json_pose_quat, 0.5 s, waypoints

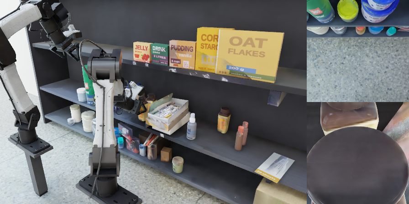R 436 -8 71, 85 -8 -52, -9 -100 1, 41. L 275 273 311, 46 -2 -89, 0 -100 2, 98. Camera -376 -685 565, 74 55 -40, 60 -80 0
{"right": {"position": [0.436, -0.008, 0.071], "rotation": [0.028, 0.872, -0.034, 0.487], "gripper": 0.041}, "left": {"position": [0.275, 0.273, 0.311], "rotation": [0.012, 0.971, 0.001, 0.237], "gripper": 0.098}}

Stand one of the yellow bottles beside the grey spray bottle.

{"right": {"position": [0.426, -0.007, 0.088], "rotation": [0.020, 0.864, -0.038, 0.502], "gripper": 0.000}}
